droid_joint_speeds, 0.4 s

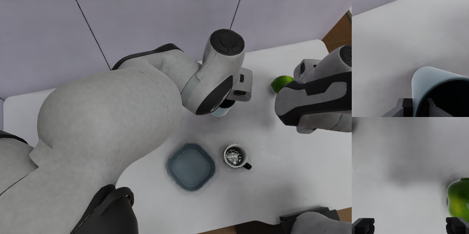R joints 23 10 -26 -158 19 166 -48, 378 -376 101, -1 0 -100, 95 -30 -1, 76. L joints -33 36 -13 -107 9 142 15, 449 -128 127, -1 -3 -100, -36 -93 3, 6. Camera 187 39 835, 30 -6 -95, -21 -98 0

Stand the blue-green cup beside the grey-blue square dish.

[-0.01, 0.02, -0.02, 0.07, -0.03, -0.06, 0.01, 0.00, 0.04, -0.05, -0.03, -0.07, 0.00, 0.01, 0.09, 1.00]
